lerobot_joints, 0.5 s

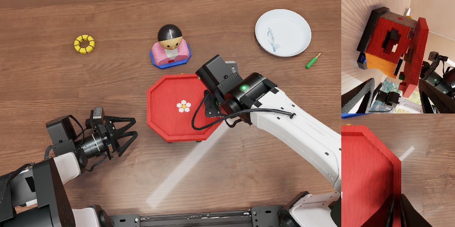R joints 35 91 69 -54 10 34, 302 -82 133, 36 -2 -93, -1 -100 1, 10. L joints 17 89 18 14 77 -51, 255 156 98, 40 -90 -16, 33 -2 94, 59. Camera 30 52 850, 33 0 -94, -6 -100 -2
{"right_j1.pos": 34.9, "right_j2.pos": 91.0, "right_j3.pos": 69.4, "right_j4.pos": -53.9, "right_j5.pos": 10.4, "right_j6.pos": 34.0, "right_grip.pos": 11, "left_j1.pos": 16.6, "left_j2.pos": 89.3, "left_j3.pos": 18.3, "left_j4.pos": 14.4, "left_j5.pos": 77.2, "left_j6.pos": -50.6, "left_grip.pos": 64}

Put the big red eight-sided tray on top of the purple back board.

{"right_j1.pos": 33.9, "right_j2.pos": 92.2, "right_j3.pos": 69.6, "right_j4.pos": -52.5, "right_j5.pos": 10.6, "right_j6.pos": 34.0, "right_grip.pos": 0, "left_j1.pos": 16.6, "left_j2.pos": 89.3, "left_j3.pos": 18.3, "left_j4.pos": 14.4, "left_j5.pos": 77.2, "left_j6.pos": -50.6, "left_grip.pos": 65}
